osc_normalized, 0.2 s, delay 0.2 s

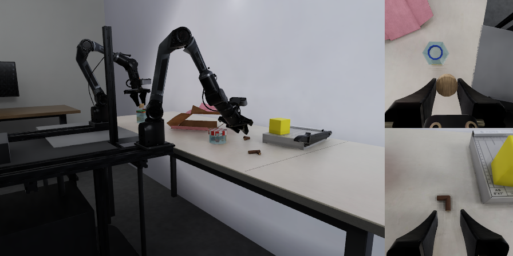R 373 -393 50, 72 9 -68, 13 -99 1, 36. L 185 199 139, 5 -34 -94, -99 -15 0, 33. Camera -471 -1174 271, 58 79 -18, 80 -60 -1

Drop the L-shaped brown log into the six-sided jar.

[0.042, 0.001, -0.047, 0.000, 0.040, 0.000, 0.27, 0.000, 0.000, 0.000, 0.000, 0.000, 0.000, 1.00]
